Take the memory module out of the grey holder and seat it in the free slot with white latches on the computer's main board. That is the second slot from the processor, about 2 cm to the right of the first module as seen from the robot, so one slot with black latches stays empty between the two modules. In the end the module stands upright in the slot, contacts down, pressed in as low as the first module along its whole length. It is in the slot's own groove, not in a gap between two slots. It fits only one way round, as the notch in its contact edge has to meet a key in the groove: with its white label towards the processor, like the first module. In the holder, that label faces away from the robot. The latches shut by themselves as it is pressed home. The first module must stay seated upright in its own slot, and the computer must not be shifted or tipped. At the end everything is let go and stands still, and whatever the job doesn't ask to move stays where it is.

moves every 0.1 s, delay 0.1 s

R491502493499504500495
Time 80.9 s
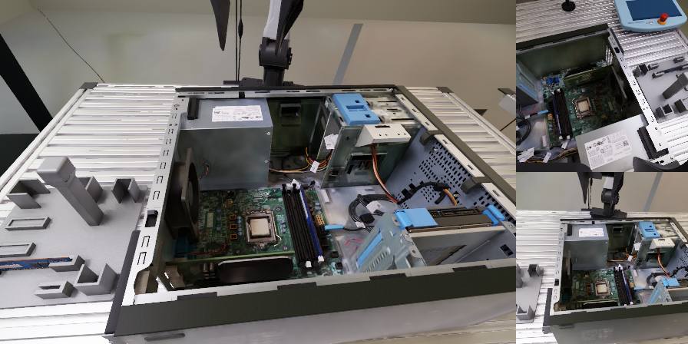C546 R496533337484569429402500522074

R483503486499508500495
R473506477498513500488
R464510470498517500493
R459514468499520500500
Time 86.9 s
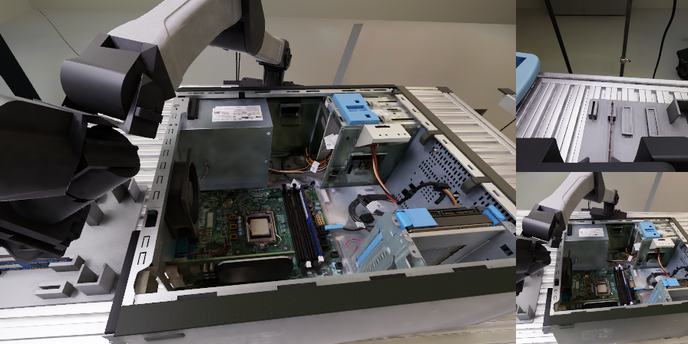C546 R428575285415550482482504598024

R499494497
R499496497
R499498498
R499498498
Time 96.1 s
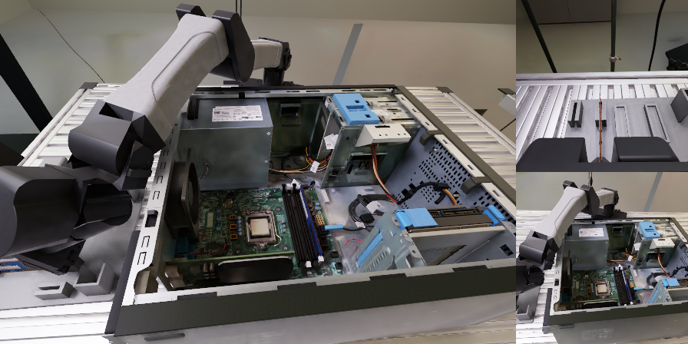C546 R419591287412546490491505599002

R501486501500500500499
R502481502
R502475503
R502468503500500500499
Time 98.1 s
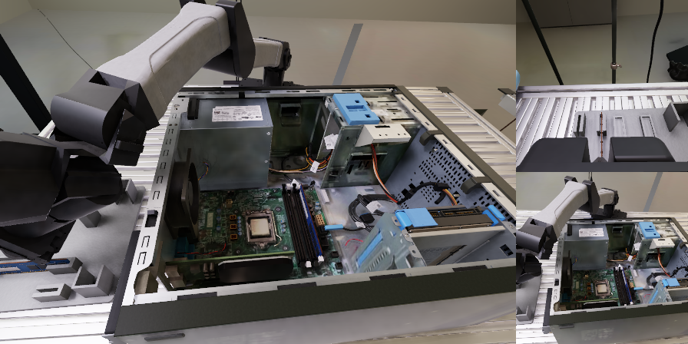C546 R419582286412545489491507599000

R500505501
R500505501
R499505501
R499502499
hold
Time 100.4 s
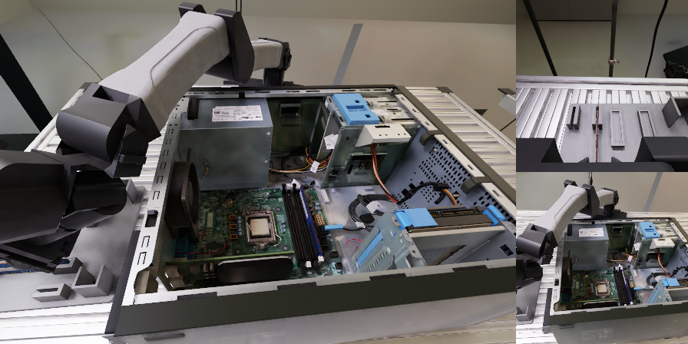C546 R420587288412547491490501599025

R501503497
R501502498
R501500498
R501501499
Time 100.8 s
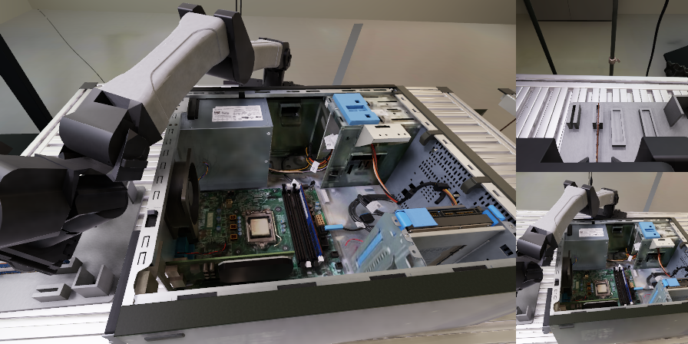C546 R420588287412546490490501599025

R501501499
R502502499
R501502499
R501502500
R501501500
R501501500
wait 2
R501502499500499500484
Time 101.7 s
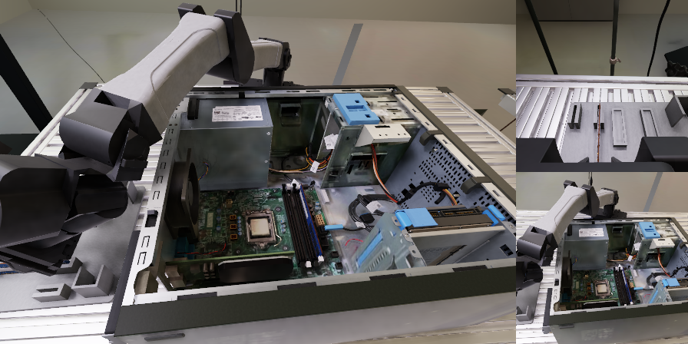C546 R420588287412547490489502599025

R501502498501499500484
R501503498
R500502500500500500506
R500507501
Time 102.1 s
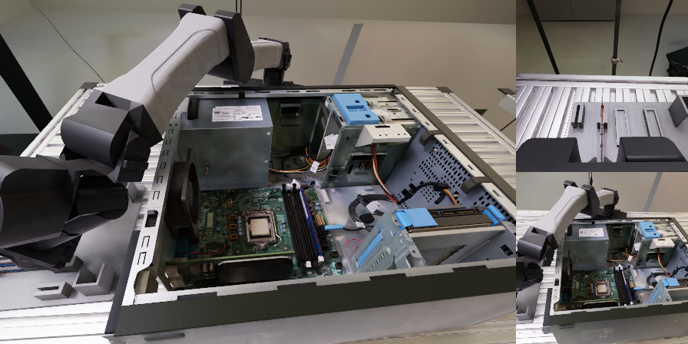C546 R420588286412546489488502599008

R500509501
R500509500
R500509500
R500510500
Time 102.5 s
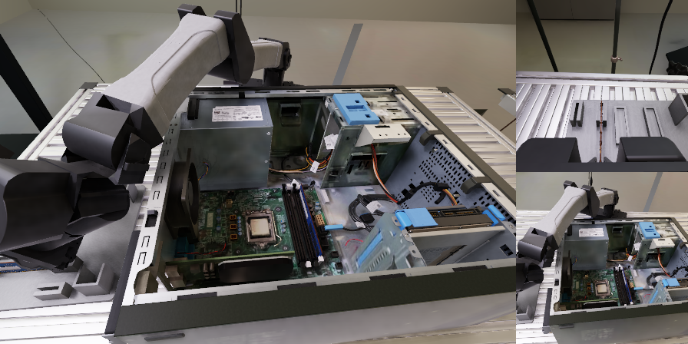C546 R420589287412547489488501599008

R500509500
R499507499
R500507500
R500507500500501500492
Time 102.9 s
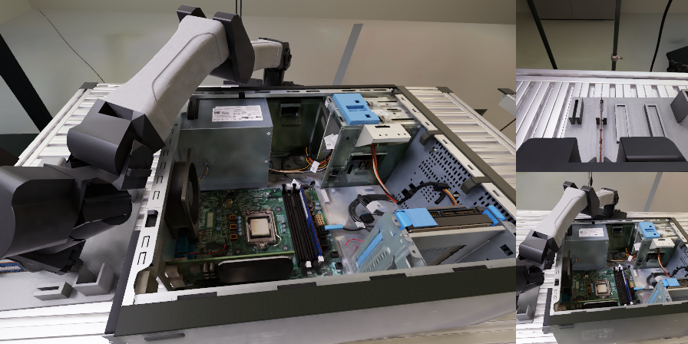C546 R420591287412547489488502599008

R500506500500500500492
R500506501501501500495
R500506501501501500495
R500506501501501500495
R500506501
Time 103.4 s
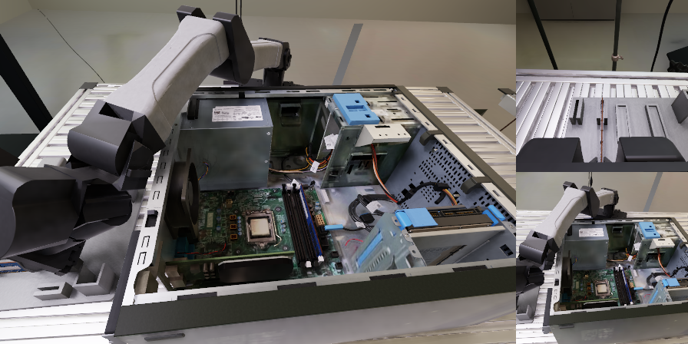C546 R420591286412546489488502599005

R501506501
R501507502
R500500500500500500500
hold
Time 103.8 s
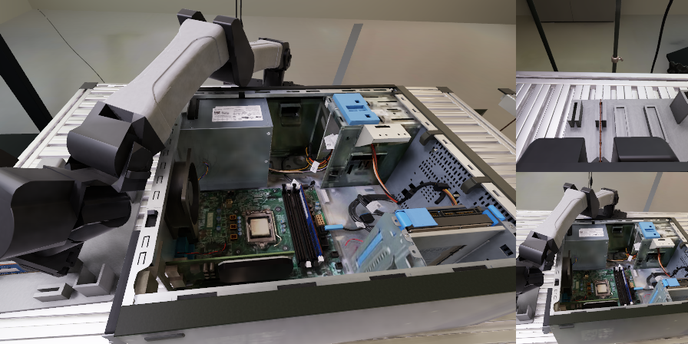C546 R419591286412546489489502599002

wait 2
R500499500
R500497500
R500496500
R500494500
R500493500
R500491500
R500492500
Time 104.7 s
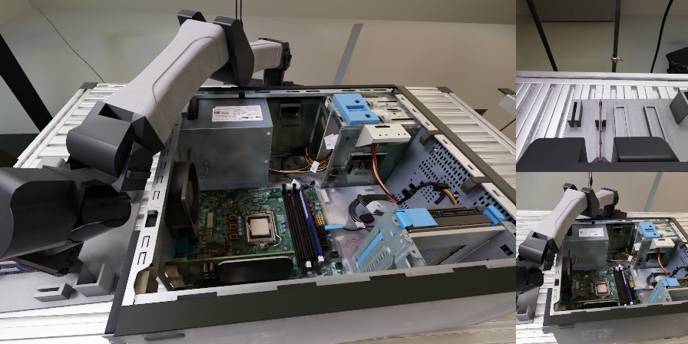C546 R419591286412546489489502599002

R499492500
R499492500
R499492500
R499492500
R499492500
R499492500
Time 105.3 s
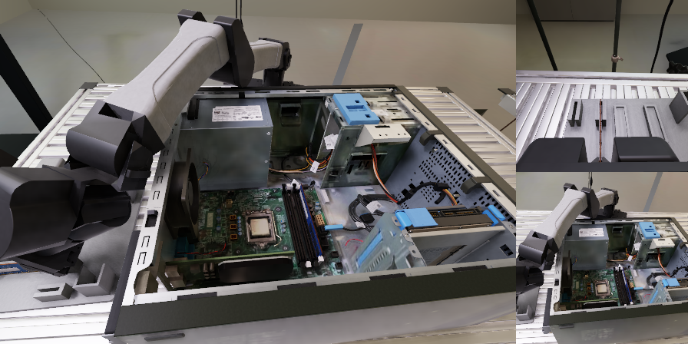C546 R420591286412546489489502599002

R498493500
R498494500
R499495499
R499497500
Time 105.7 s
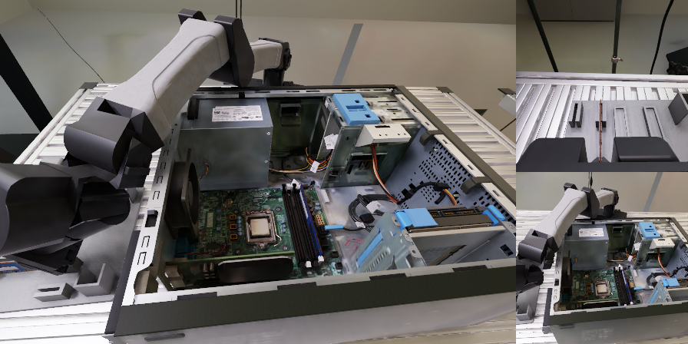C546 R420590286412546489489502599002

R499497499
hold
R499498500
hold
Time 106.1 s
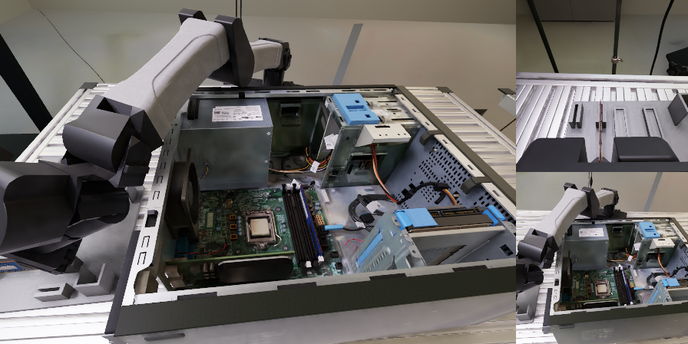C546 R420589286412546489489502599002

hold
R499496500
R499492500
R499488500
R499484499
R500483500499500501499
R501488501
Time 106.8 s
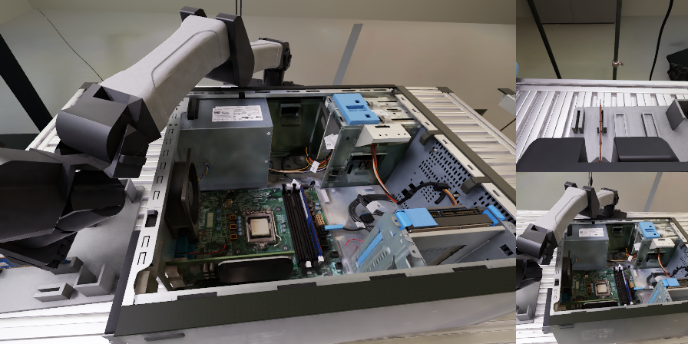C546 R419583285411545488489504599002

R502503505
R501501504
R501501503
R501500503
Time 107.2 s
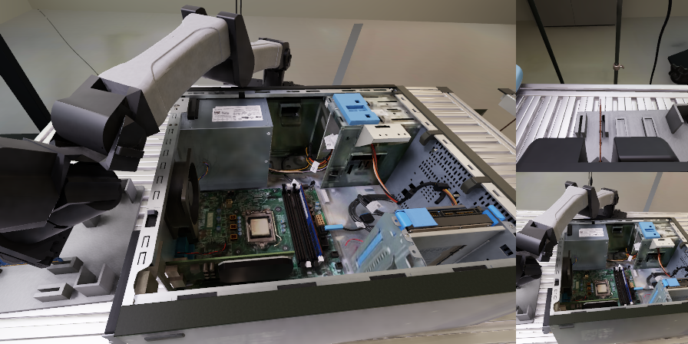C546 R419582285411545488489504599002

R501502502
R501506503
R501506503
R501505502
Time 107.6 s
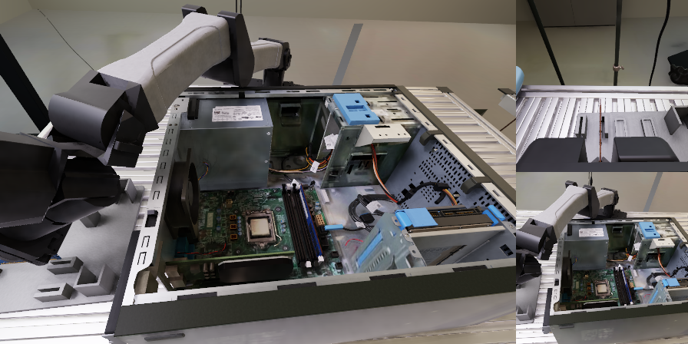C546 R419581285411545488489504599002

R500505502
R500505501
R500504501
R500504501
R500504501
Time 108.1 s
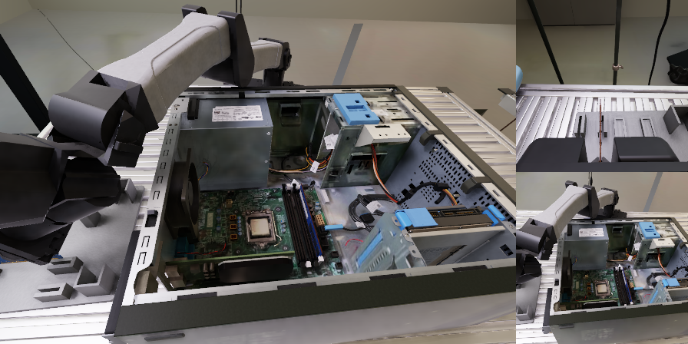C546 R419581286412545488489504599002

R500503500
R500503500
R502491500499500502499
R503479500498500503499
R506454502496500505499
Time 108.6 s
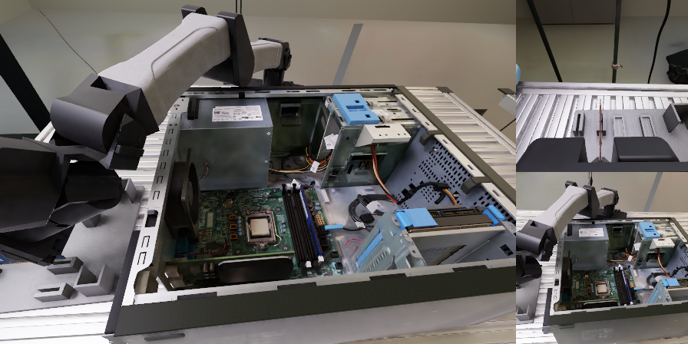C546 R420585287412546490489501599002

R508414498491499508499
R507415496490499507499
R503423493489500508499
R504420503490502508499
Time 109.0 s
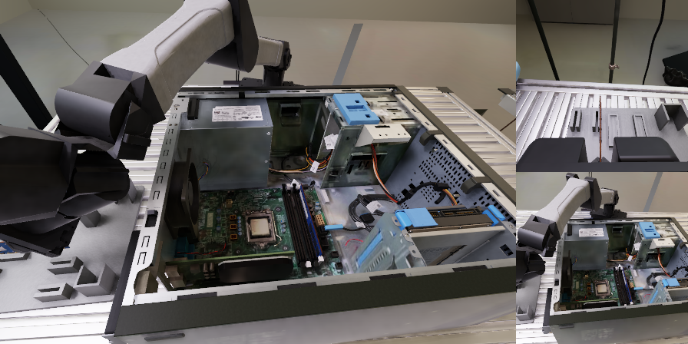C546 R422578288411545489488500599002

R506413513491505509499
R506419513492505508499
R504428509491504507499
R505429520493507508499
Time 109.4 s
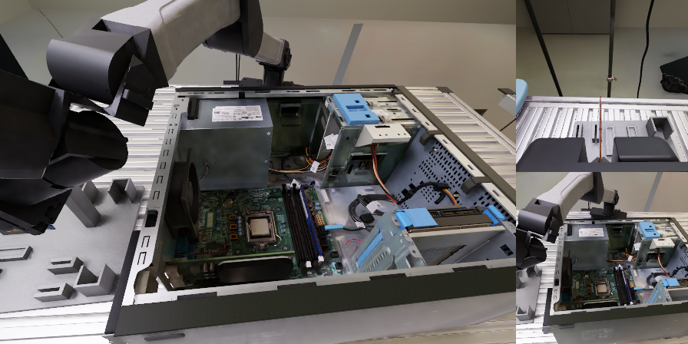C546 R423564289409539490490502600002

R506425535494511508499
R506432532494510507499
R504434537493513507499
R502444541493515507499
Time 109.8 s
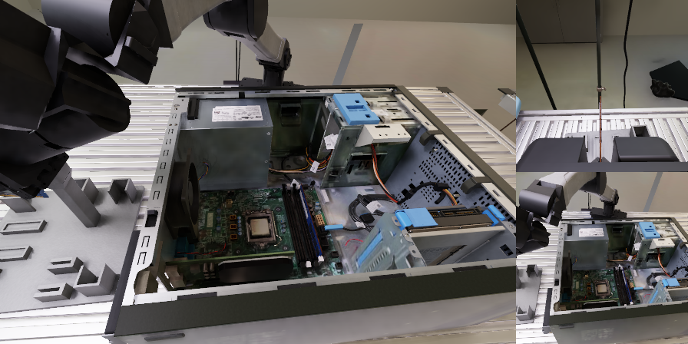C546 R424555295407536497497502600002

R502455551496517505499
R501464542497513504499
R499470543497513503499
R497474547496515503499
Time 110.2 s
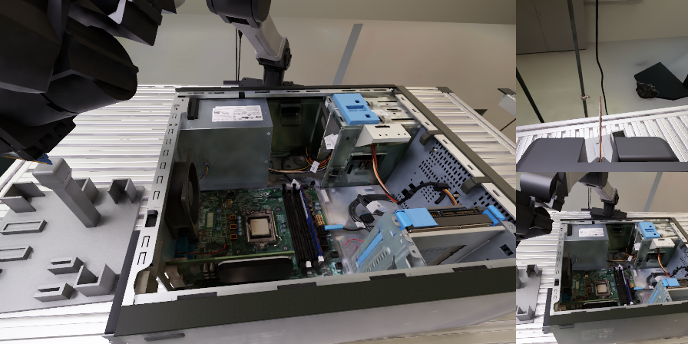C546 R425550304406533508509501600002

R495478556496517503499
R494475547495514503499
R494477547495514503499
R494479546494514504499
